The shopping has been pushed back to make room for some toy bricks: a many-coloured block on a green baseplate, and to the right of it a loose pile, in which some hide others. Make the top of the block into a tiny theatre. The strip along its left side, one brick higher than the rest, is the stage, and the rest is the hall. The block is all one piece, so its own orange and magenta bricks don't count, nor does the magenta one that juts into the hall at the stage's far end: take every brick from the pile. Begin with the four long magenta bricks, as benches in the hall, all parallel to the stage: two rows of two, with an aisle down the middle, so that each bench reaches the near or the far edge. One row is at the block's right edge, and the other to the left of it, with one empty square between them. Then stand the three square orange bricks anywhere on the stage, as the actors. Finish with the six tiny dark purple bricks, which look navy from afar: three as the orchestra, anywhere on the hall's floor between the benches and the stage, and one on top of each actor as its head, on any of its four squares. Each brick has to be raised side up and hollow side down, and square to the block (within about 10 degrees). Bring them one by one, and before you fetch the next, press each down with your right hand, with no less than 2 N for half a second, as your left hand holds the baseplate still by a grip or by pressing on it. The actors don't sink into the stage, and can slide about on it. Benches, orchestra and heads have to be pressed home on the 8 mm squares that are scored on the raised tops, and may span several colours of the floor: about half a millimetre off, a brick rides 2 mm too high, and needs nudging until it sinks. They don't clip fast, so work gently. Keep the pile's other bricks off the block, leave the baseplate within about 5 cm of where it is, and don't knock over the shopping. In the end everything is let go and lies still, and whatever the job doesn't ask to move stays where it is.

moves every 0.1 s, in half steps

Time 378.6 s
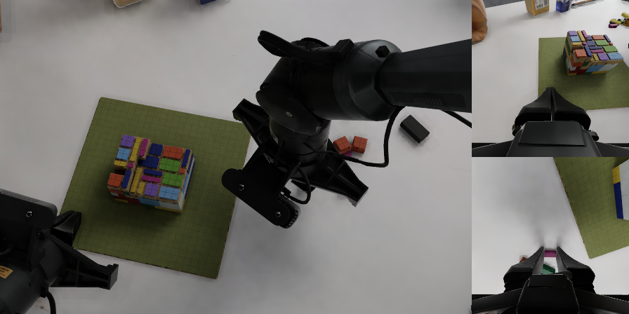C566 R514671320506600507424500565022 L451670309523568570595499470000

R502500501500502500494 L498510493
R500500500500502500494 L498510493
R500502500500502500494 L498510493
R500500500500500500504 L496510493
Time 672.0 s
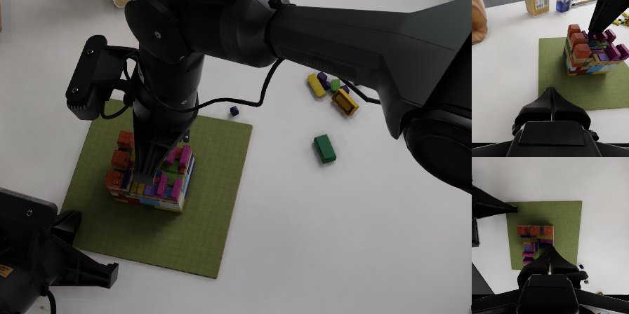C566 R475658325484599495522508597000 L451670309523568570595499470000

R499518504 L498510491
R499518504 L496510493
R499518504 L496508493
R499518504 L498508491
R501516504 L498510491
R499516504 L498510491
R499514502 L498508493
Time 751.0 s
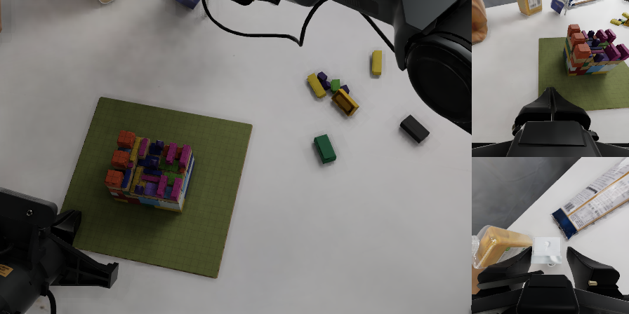C566 R486654383478579557587542475063 L451670310523568570595499470000

R495490517505498504500 L498508491
R496486515505498504500 L498508491
R496486515505498504500 L498508491
R496486515505498504469 L498508491
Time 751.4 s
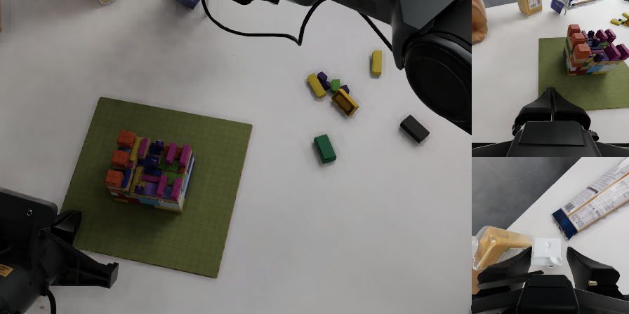C566 R486654384478579557587542476057 L451670310523568570595499470000

R496486513505498504469 L498508491
R497490510505498504482 L498508491
R498492508503498503493 L496508491
R496492505501500502494 L496508493
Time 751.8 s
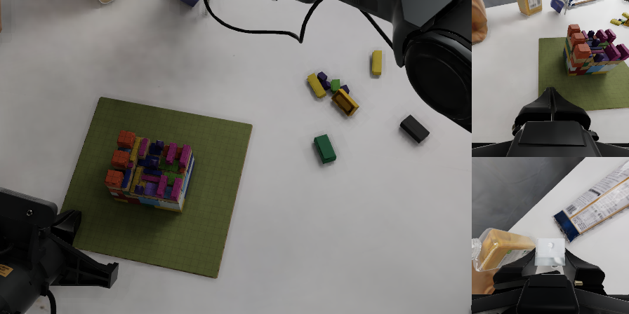C566 R486654385477578558587544477039 L451670310523568570595499470000

R498494501502500501494 L498508493
R498494501502500501504 L498508491
R498494499 L498508491
R498496499 L498508491
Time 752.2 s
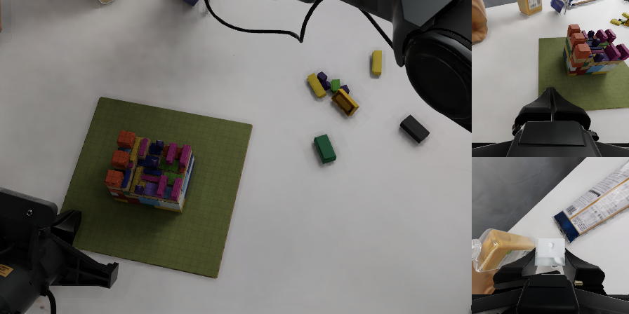C566 R486654386477578558587544477039 L451670310523568570595499470000

R498496499 L498508491
R498496499 L498508491
R496496499 L498508491
R498496499 L498508491
R498496499 L498508491
L498508493
L498508493
L498508491
L498508491
L498508491
L498508491
R500486500 L498508491
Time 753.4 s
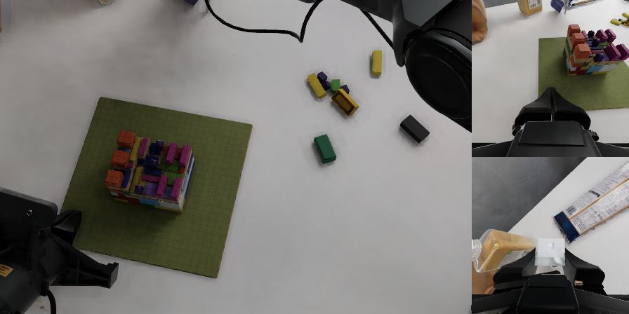C566 R486654386477578559587544477039 L451670310523568570595499470000

R501476498 L498508491
R501480498498490491500 L498508491
R502490499495480482500 L500508492
R503502497495472474500 L498508491
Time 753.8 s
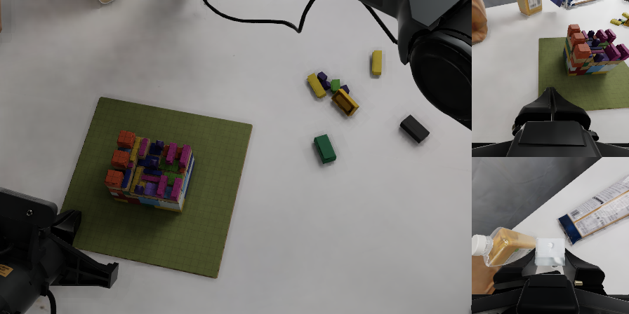C566 R485649386476578557590540484038 L451670310523568570595499470000

R505510497493470471500 L498508493
R509518498496470470500 L498508493
R511522499496470468500 L498508491
R511522499498470468500 L498508491
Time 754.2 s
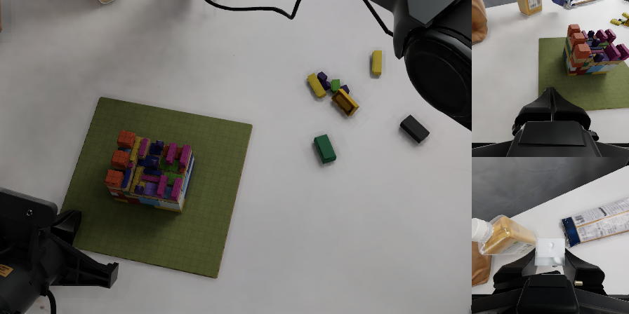C566 R485649385478582553597525502038 L451670310523568570595499470000

R508520500498468468500 L498508491
R506518500500468469500 L498508493
R505518497502468469500 L498508493
R507518498504468472500 L498508491
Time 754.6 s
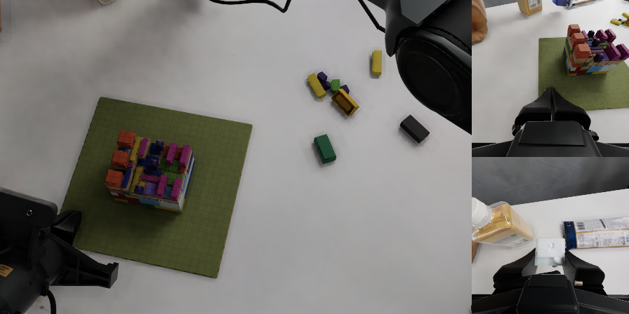C566 R485649386480583552598511519038 L451670310523568570595499470000

R505518497504468472500 L498510491
R504516499503478480500 L498508491
R504516499499488487500 L496508493
R505514497498496493500 L496508491
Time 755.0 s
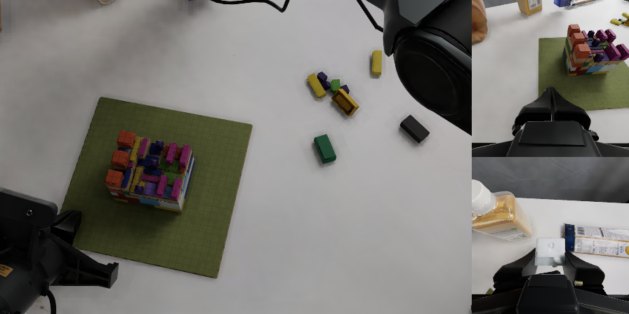C566 R485650386482584551595501532038 L451670310523568570595499470000

R503514497 L498508491
R503514497 L498508491
R505514497 L498508493
R503512497 L498508493
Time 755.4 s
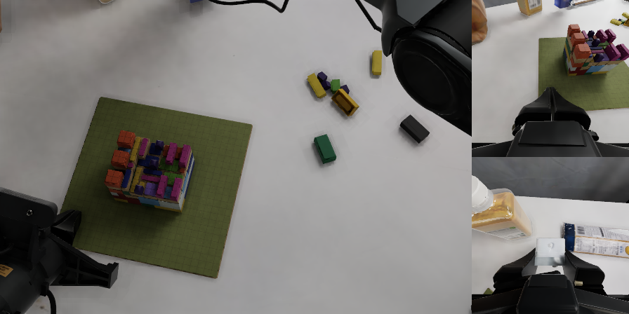C566 R485651386483584551594500533038 L451670310523568570595499470000

R502508499 L498508491
R501504498 L498510491
L498508491
L498508491
L498508491
L498508491
L498508491
L498508491
R505504505 L498508491
R508508510499502502500 L498508491
R508508510 L498508491
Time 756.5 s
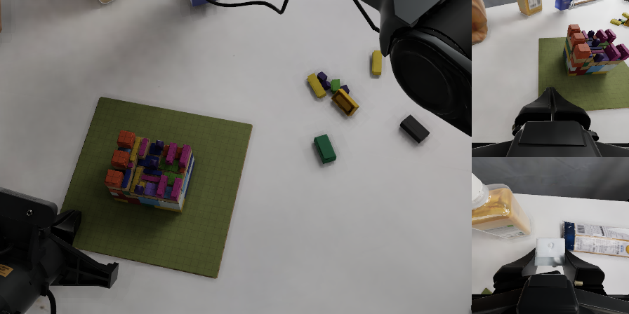C566 R486652385483585550594499533038 L451670310523568570595499470000

R509510513 L498508493
R508508515 L498508493
R506506514 L498508491
R503506511 L498508491
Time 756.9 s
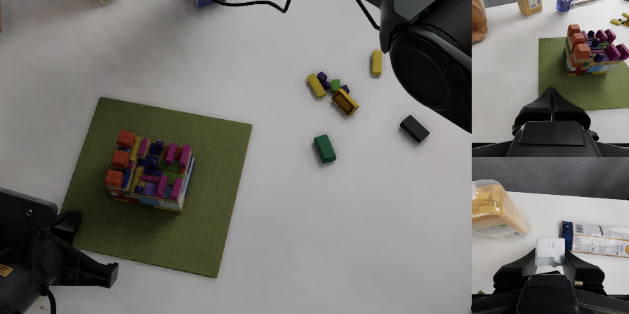C566 R487654386484585550595499532038 L451670310523568570595499470000

R500508508 L498508491
R498508508 L498508493
R498510506 L498508491
R501510504 L498510491
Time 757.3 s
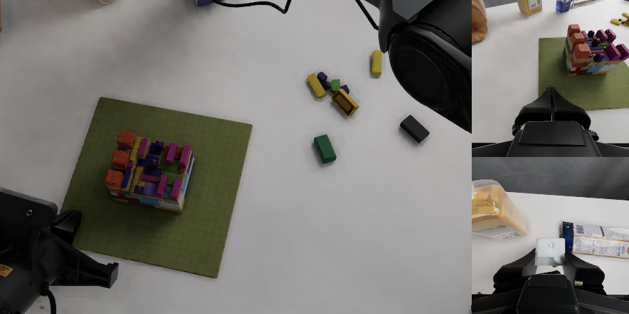C566 R487654387483585550595499533038 L451670310523568570595499470000

R501508504 L498508491
R503508503 L498508493
R503510503 L496508491
R503510503 L496508491
R503510503 L498508491
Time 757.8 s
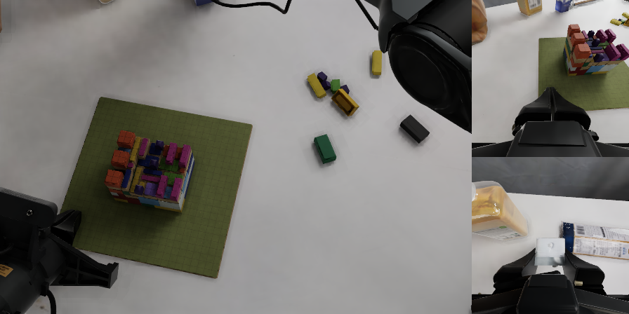C566 R487654387483585550594500533038 L451670310523568570595499470000

R503508503 L498508493
R504508501 L498508493
R504508501 L498508491
R504508499 L498508491
